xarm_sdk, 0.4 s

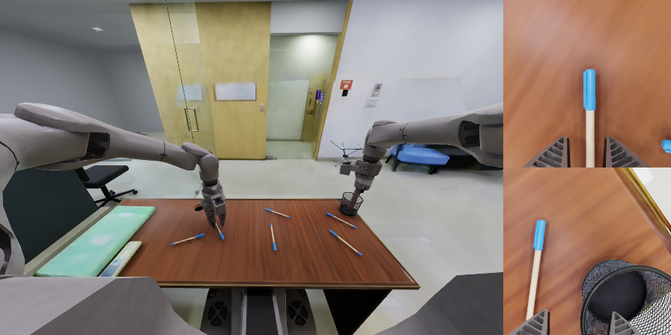R 319 -481 97, 5 -4 -100, 77 -64 6, 48. L 247 186 30, 0 -1 -100, -51 86 -1, 29. Base. Camera -241 26 590, 89 0 -46, -1 -100 -1
right.set_servo_cartesian([319.3, -480.6, 96.9, 176.3, 0.2, 50.2])
right.set_gripper_position(343)
left.set_servo_cartesian([247.5, 185.7, 29.5, -179.6, -0.4, -149.1])
left.set_gripper_position(203)
base.move(0.0, 0.0, 0.0)

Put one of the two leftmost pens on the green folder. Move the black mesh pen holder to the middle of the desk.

right.set_servo_cartesian([319.1, -479.1, 86.4, 176.6, 0.0, 50.2])
right.set_gripper_position(352)
left.set_servo_cartesian([247.4, 186.7, 20.8, -179.8, -0.3, -149.3])
left.set_gripper_position(212)
